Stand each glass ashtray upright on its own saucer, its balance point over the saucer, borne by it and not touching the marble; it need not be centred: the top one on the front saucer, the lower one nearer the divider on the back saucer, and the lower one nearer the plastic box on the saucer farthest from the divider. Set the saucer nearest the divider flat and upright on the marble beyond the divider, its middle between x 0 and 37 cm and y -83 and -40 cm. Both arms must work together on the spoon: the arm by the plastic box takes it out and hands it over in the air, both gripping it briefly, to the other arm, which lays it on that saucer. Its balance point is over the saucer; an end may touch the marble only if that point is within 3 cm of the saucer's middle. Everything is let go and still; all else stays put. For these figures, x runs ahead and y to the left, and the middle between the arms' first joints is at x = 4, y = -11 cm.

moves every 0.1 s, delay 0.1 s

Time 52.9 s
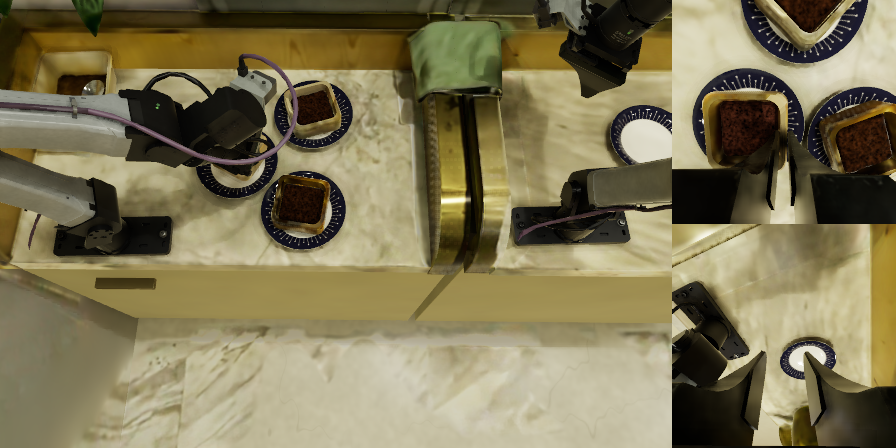C570 R590667367478597507535501594039 L457694350534577554587496450009

L487517501502498506492
L488517501502498506492
L488516501502498506492
L487516501502498506492
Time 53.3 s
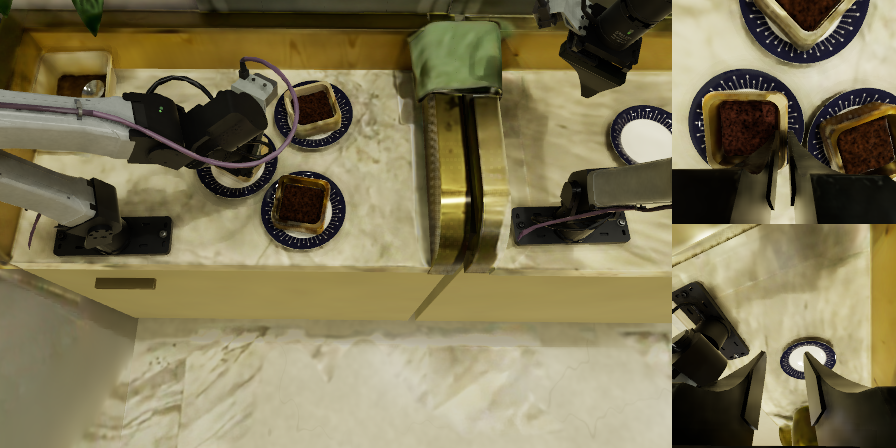C570 R590667367478597507535501594039 L458695350534577554587496450009

L486514501502498506492
L486513501502498506492
L486513501502498506492
L486513501502498506492
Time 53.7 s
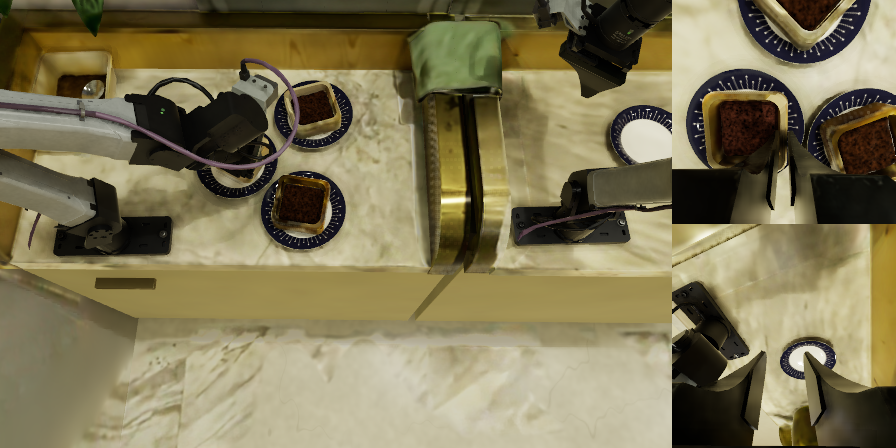C570 R590667367478597507535501594039 L458696350534577554587496450009

L486512501502498506492
L488510500501498506492
L492506501501499504492
L495503500
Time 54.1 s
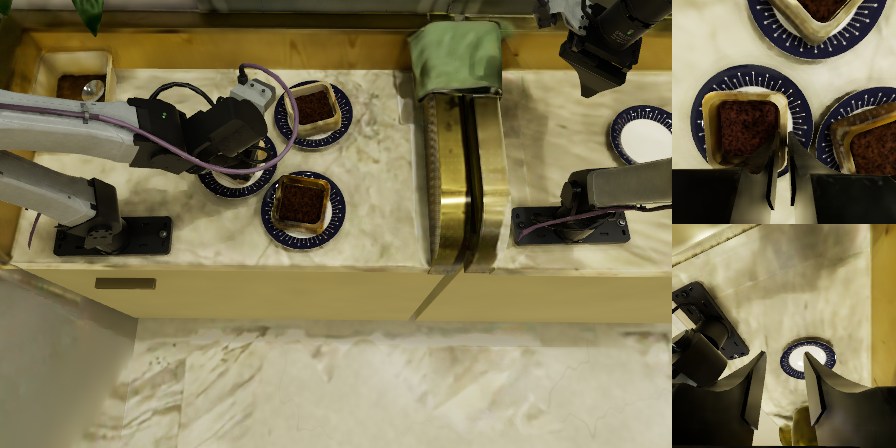C570 R590667367478597507535501594039 L456699351531577555587500451009

L496502500
L497501499
L498501499
L498501499
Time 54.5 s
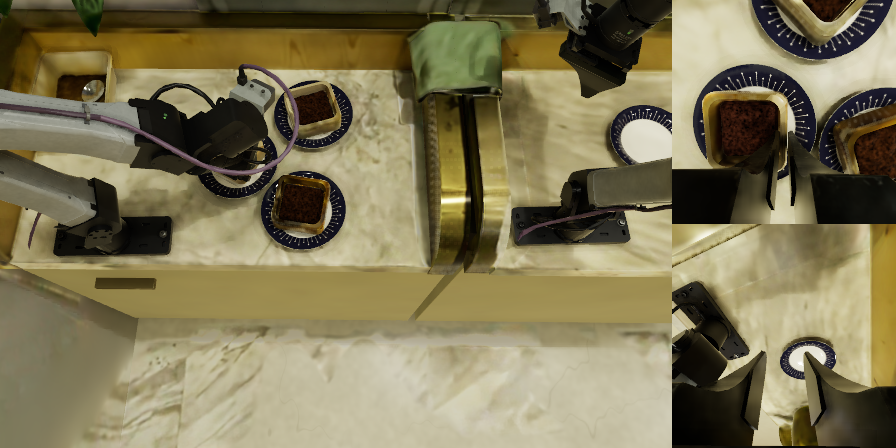C570 R590667367478597507535501594039 L455699351530577556588501452009

L498501499
L498501499
L498501499
L498501499
L498501499
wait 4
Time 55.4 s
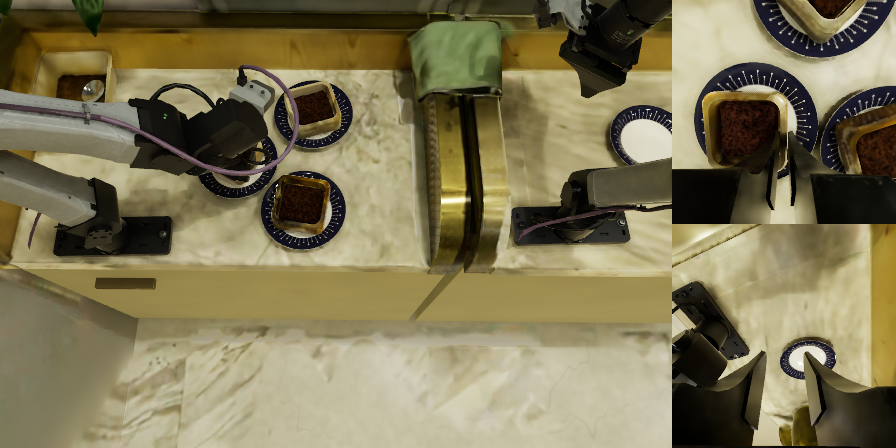C570 R590667367478597507535501594039 L454699351529578556588502452009

hold
L500500500500500500526
L500500500500500499526
L500500499500500500521
hold
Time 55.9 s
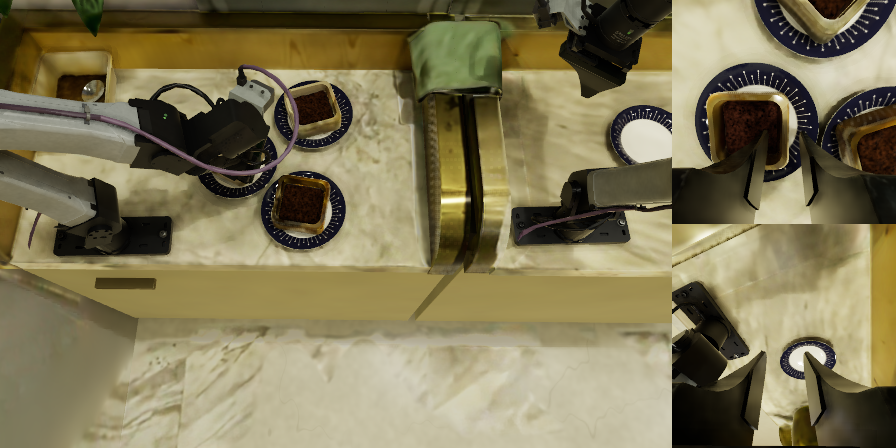C570 R590667367478597507535501594039 L454699351529577556588502452033

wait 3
L500493499
L500486499
L501473500
L503459500
L495452504499500499500
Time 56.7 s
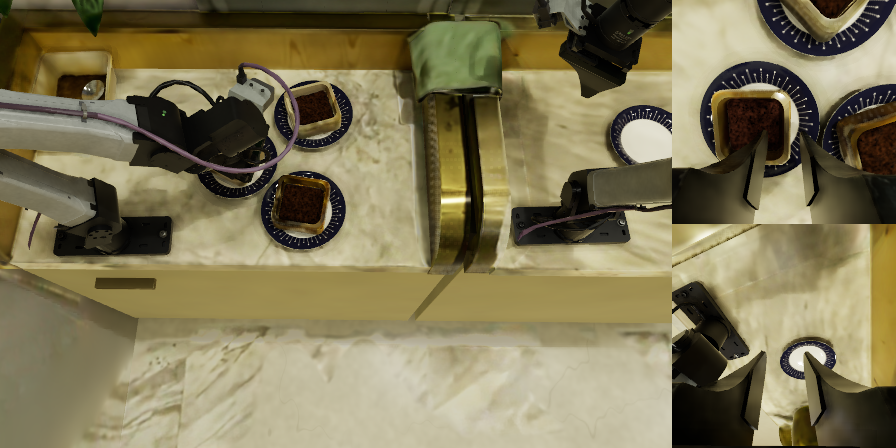C570 R590667367478597507535501594039 L454696351528578556588503452034

L484455507497500501500
L470473511495501505500
L463489513492502507500
L462500511491505508500
